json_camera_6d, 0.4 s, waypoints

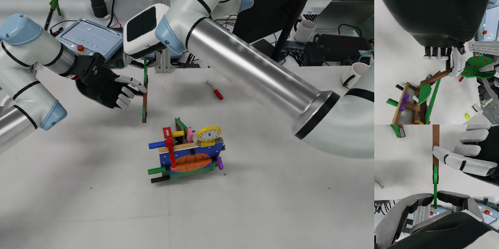R -138 -186 783, -10 38 92, -99 0 -11, 5, tips 23 115 199, 29 134 200, 11 102 144, -14 105 142, -31 108 141. L -136 -106 798, 97 21 7, -14 38 92, 13, tips -28 105 207, -30 133 209, -15 98 148, 10 103 143, 26 109 141. Camera 804, 4 -52 -85
{"right": {"position": [-0.138, -0.186, 0.783], "rotation": [0.041, 0.926, -0.375, -0.994, 0.001, -0.108], "gripper": 0.005, "thumb": [0.023, 0.115, 0.199], "index": [0.029, 0.134, 0.200], "middle": [0.011, 0.102, 0.144], "ring": [-0.014, 0.105, 0.142], "little": [-0.031, 0.108, 0.141]}, "left": {"position": [-0.136, -0.106, 0.798], "rotation": [-0.170, 0.902, -0.397, -0.143, 0.376, 0.916], "gripper": 0.013, "thumb": [-0.028, 0.105, 0.207], "index": [-0.030, 0.133, 0.209], "middle": [-0.015, 0.098, 0.148], "ring": [0.010, 0.103, 0.143], "little": [0.026, 0.109, 0.141]}}

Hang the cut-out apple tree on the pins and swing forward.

{"right": {"position": [-0.138, -0.186, 0.784], "rotation": [0.041, 0.926, -0.376, -0.994, 0.001, -0.107], "gripper": 0.000, "thumb": [0.023, 0.115, 0.199], "index": [0.029, 0.135, 0.200], "middle": [0.011, 0.102, 0.144], "ring": [-0.014, 0.105, 0.142], "little": [-0.031, 0.108, 0.141]}, "left": {"position": [-0.136, -0.106, 0.798], "rotation": [-0.170, 0.902, -0.397, -0.143, 0.376, 0.915], "gripper": 0.016, "thumb": [-0.028, 0.105, 0.207], "index": [-0.030, 0.133, 0.209], "middle": [-0.015, 0.098, 0.148], "ring": [0.010, 0.103, 0.143], "little": [0.026, 0.109, 0.140]}}
